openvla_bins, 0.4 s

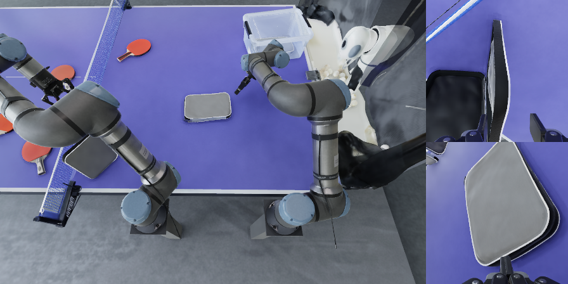R 135 -281 1261, -62 69 38, 21 -32 92, 1. L -631 -171 1006, 47 62 63, 55 -76 33, 50. Camera 1094, -1 -46 -89

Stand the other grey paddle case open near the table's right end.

128 128 128 128 128 128 1 128 127 126 128 128 128 143
